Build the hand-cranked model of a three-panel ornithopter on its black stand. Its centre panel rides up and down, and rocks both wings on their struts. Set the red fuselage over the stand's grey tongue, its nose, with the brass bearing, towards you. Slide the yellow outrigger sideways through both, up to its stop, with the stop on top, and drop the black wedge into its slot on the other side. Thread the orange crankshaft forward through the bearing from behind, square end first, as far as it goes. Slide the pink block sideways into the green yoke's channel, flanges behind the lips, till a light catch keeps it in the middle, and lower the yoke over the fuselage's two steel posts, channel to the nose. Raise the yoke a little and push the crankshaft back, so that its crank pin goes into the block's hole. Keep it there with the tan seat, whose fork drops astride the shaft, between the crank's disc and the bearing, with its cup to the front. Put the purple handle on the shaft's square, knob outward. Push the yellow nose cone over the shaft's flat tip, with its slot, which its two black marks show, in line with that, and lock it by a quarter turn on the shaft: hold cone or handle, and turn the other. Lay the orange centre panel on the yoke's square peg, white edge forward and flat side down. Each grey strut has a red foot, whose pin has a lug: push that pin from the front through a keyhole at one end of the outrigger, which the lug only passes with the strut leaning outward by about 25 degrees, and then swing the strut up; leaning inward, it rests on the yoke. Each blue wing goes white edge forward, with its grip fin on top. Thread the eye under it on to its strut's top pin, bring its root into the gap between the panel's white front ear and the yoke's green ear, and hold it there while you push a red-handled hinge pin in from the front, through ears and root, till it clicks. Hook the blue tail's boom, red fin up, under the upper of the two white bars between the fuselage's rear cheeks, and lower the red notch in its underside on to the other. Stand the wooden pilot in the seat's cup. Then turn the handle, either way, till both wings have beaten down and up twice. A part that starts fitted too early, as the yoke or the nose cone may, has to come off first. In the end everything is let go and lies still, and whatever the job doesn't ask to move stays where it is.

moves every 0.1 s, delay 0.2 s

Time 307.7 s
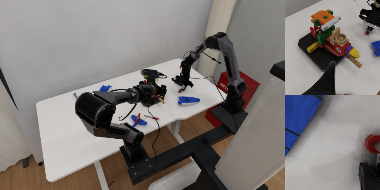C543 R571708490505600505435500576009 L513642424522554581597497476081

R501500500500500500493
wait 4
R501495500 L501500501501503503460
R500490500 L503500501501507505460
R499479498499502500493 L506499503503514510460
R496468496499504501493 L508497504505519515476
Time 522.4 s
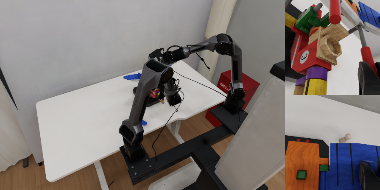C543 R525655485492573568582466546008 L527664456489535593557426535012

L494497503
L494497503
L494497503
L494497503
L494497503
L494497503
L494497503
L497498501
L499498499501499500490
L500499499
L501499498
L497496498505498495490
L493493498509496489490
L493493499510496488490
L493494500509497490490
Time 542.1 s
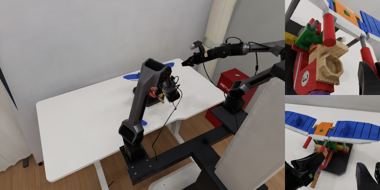C543 R556636467433561542564519574017 L524663461484536592568436537012

L494501507505499487490
L494501507503499491490
L494501507501498495490
L494501508
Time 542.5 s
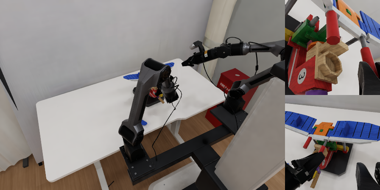C543 R556636467433561542564519574017 L524663461489533594560427533012

L494501508
L494502507
L494502508
L494502508
L494501507
L494502507
L494502508
L494501508
L494501507
L494502507
L499503502499499499490
L504505497
L504505497498500498490
L505505497
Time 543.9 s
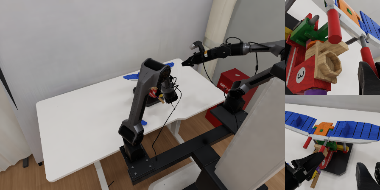C543 R556636467433561542564519574017 L524663461489532594559426532012

L505505498500500495490
L504504498502501492490
L504504499503501489490
L503504500504501488490
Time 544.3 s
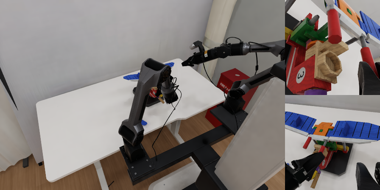C543 R556636467433561542564519574017 L524663461489531594557424532012

L501502500505500489490
L499501499505499490490
L499501498502498496490
L497499497499497501490
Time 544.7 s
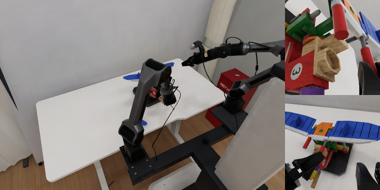C543 R556636467433561542564519574017 L524663461492526596547416526012

L497500497496498506490
L498500498494498509490
L498500499493498509490
L498500499492497509490
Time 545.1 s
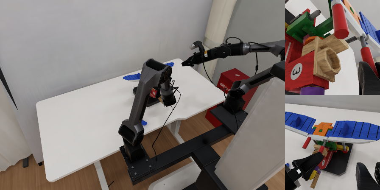C543 R556636467433561542564519574017 L524663461491526596552419527012

L499501499492498508490
L500502500491499508490
L500502500491499508490
L501503501491499508490
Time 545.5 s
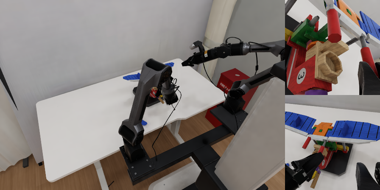C543 R556636467433561542564519574017 L524663461487531594561428532012

L501504502490500508490
L501506503490501507490
L501505503494501501490
L500505503498501496490
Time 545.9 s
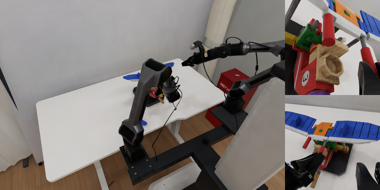C543 R556636467433561542564519574017 L524663461483536592569438537012

L500504503501500491490
L498503502503499489490
L498502502504499488490
L497501501505499488490
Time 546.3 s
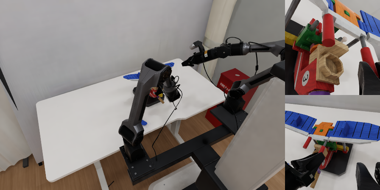C543 R556636467433561542564519574017 L524663461485535592566434536012

L497500501506499488490
L496500501506498488490
L496499501507498488490
L495498501507497488490
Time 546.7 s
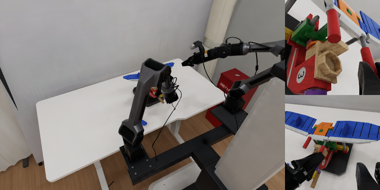C543 R556636467433561542564519574017 L524663461489531594557424532012

L495498502506498489490
L495498502506498490490
L495499503502498496490
L496500504498498502490
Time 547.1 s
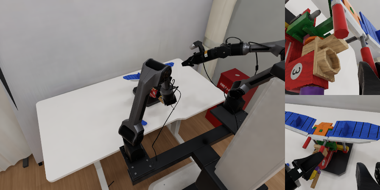C543 R556636467433561542564519574017 L524662461492526596547416527012

L496501504495499506490
L497502504493499509490
L498502504493499509490
L498502503492498508490
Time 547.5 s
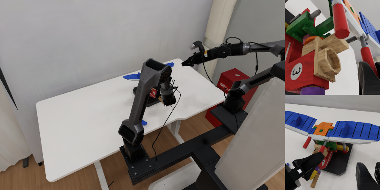C543 R556636467433561542564519574017 L524663461492527596553420528012

L498501503494498505490
L498501503495498501490
L498501503497498498490
L499500503498498497490
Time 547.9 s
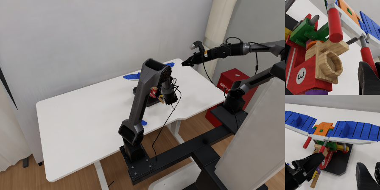C543 R556636467433561542564519574017 L524663461489531595560426531012

L499500503498498497490
L499500503498498497490
L498501503498498497490
L499501503498498497490
L499500503498498497490
L499500503498498497490
L498501503498498497490
L498501503498499497490
L499500503498499497490
L501502501497499497490
L503504498497500497490
L504504497497500497490
L505504497497500497490
L505504498495500500490
L504504498493500504490
L505504499491500507490
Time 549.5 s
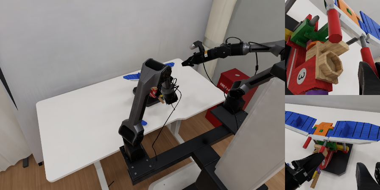C543 R556636467433561542564519574017 L524663461488531594561427532011

L505504499490500507490
L503503498491499507490
L500502497492498507490
L497501497497498501490
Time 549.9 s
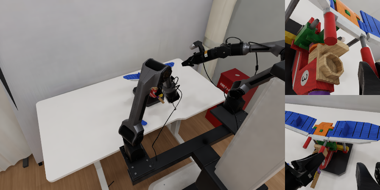C543 R556636467433561542564519574017 L524663461484535592567436537012

L495499497501498496490
L496499498503498491490
L496499499505498489490
L496499499506498488490
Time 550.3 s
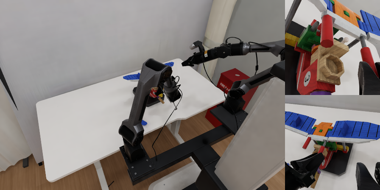C543 R556636467433561542564519574017 L524663461483536592568436537011

L496500499506499488490
L497500500506499488490
L498501500506500488490
L498502501505500488490
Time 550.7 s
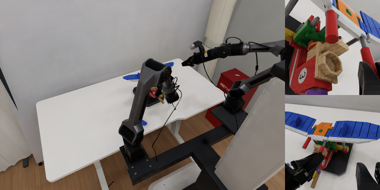C543 R556636467433561542564519574017 L524663461487532594559426533011

L499503502505500488490
L501503503504501489490
L502504504503502490490
L503504504499501496490
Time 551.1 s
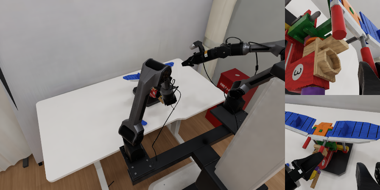C543 R556636467433561542564519574017 L524663461492527596549417527012

L503503503496501502490
L502503502494500506490
L502502502492499508490
L501500502492498508490
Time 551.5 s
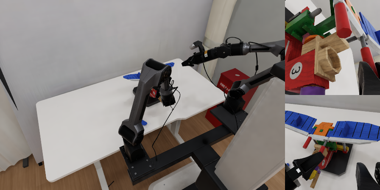C543 R556636467433561542564519574017 L524663461493526596550418526012

L501500502492498508490
L500499501492498508490
L499498501492497508490
L498497501493497508490
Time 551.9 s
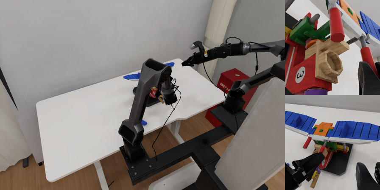C543 R556636467433561542564519574017 L524663461488531594560426531012

L497496501493497508490
L497496501494497507490
L497497502494497507490
L497499503499499497490
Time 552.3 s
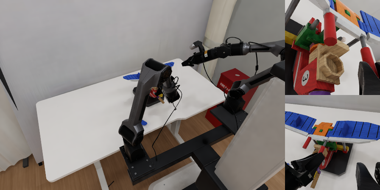C543 R556636467433561542564519574017 L524663461483536592568436537011

L498500504504500488490
L498500504506500484490
L497500504507500485490
L497500504504499490490
